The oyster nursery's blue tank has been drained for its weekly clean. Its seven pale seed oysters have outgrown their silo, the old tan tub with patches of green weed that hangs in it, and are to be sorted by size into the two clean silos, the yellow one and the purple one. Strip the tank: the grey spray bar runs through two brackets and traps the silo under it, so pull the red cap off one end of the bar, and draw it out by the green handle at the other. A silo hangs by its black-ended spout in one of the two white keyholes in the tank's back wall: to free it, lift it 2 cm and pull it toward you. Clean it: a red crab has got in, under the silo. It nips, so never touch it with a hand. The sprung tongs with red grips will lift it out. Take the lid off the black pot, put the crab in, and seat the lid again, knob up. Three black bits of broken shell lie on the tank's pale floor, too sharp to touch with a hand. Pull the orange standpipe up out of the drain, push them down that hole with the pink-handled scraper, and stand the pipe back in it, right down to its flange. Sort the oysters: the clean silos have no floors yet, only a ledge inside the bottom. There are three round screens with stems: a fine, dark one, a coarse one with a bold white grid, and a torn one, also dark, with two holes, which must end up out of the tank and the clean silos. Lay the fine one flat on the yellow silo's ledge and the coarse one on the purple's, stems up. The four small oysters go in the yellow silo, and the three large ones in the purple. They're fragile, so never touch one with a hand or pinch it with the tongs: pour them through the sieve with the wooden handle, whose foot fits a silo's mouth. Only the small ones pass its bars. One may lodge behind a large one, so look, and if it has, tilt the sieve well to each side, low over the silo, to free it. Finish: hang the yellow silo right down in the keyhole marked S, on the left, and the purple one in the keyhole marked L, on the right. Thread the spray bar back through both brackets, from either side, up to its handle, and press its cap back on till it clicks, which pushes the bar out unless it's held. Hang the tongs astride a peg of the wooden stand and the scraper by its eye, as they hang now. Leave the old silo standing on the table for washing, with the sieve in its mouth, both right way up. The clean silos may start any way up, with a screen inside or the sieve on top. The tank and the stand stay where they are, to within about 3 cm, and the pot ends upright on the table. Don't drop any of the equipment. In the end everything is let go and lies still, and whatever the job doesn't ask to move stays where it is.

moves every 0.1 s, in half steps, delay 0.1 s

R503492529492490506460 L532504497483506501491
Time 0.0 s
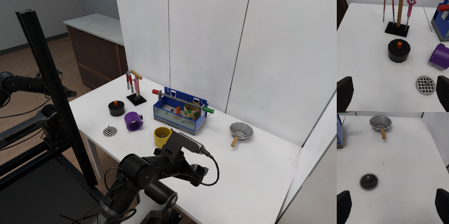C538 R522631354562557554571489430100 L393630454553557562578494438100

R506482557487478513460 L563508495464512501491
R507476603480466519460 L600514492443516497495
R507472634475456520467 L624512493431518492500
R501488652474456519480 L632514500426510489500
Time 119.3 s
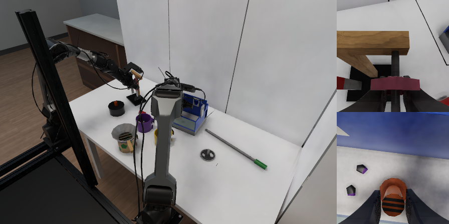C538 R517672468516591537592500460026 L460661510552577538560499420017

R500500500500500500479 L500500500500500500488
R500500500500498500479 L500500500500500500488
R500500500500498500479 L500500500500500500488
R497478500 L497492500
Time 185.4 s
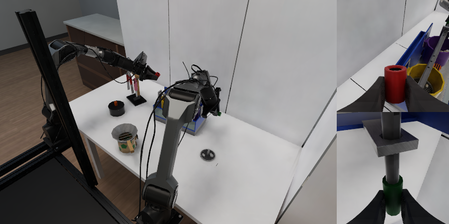C538 R560657446542590515549464580020 L490638497590544499499500400024

hold
R497500503
R495500504
R494500505
R494500505
R494500505
R494500505
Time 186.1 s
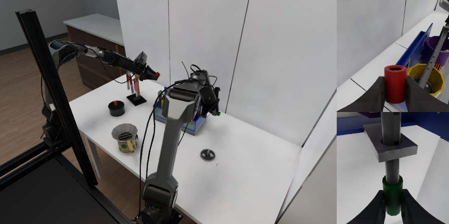C538 R559657446542590515548464580020 L490638497590544499499500400024

R494500505
R491500505
R491500505
R492500506
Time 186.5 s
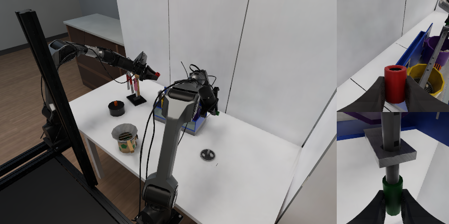C538 R558657447542590515548464580020 L490638497590544499499500400024

R494500505
R495500504
R495500504
hold
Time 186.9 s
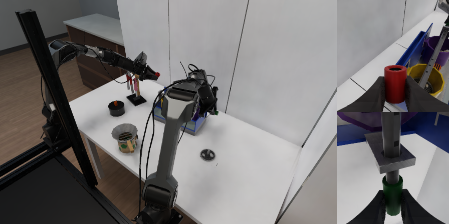C538 R558657448542590515548464580020 L490638497590544499499500400024

hold
hold
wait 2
R491500505 L493514498508508516490
R483500511 L485528497518516534490
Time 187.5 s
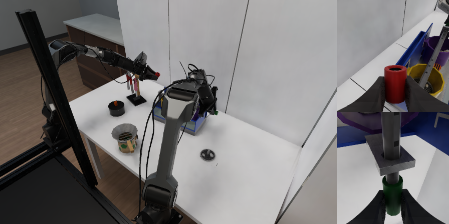C538 R557657448542590515549464580020 L490638497590544499499501400024

R477500513 L474546500526522554490
R476500515 L467560504532526564490
R484500508 L466568500535528570490
R493500504 L463572499536530572490
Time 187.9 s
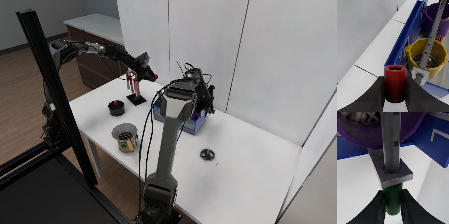C538 R554657450542589515548464580020 L486644498571570497480516403024

L462570501537530573490
L461568503537528573490
L470560501532524564490
L480550498529520557490
